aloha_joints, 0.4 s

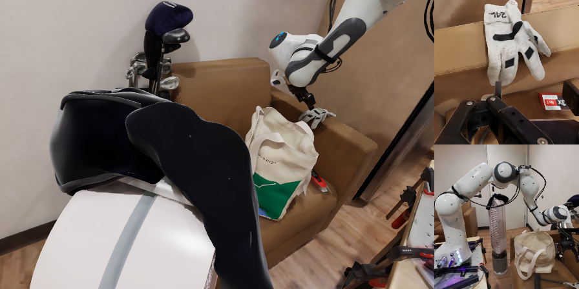R joints 4 53 -19 -89 -30 124 -52, 599 -264 82, -28 -59 -75, -90 44 -1, 71. Camera 269 663 482, 53 -60 -59, -70 -71 9
[0.072, 0.917, -0.340, -1.552, -0.520, 2.164, -0.911, 0.81]

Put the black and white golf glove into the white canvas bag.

[0.083, 1.077, -0.366, -1.429, -0.583, 2.195, -0.919, 0.80]
